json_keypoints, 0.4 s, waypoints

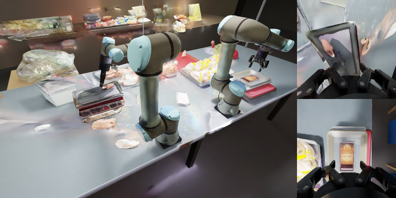R 132 -683 215, 0 1 -100, -100 5 0, 88. L 470 569 237, 0 34 -94, -96 25 9, 83. Camera -483 666 813, 70 -35 -63, -45 -89 0
{"right": {"points": [132.3, -683.5, 335.2, 186.1, -685.0, 215.2, 78.6, -680.0, 215.2]}, "left": {"points": [469.6, 527.5, 349.3, 420.4, 581.6, 241.2, 519.4, 555.5, 231.9]}}

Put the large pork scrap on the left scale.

{"right": {"points": [132.4, -683.4, 335.3, 186.1, -684.8, 215.3, 78.6, -679.9, 215.4]}, "left": {"points": [311.1, 606.2, 282.8, 273.4, 653.1, 166.8, 365.9, 607.2, 164.3]}}
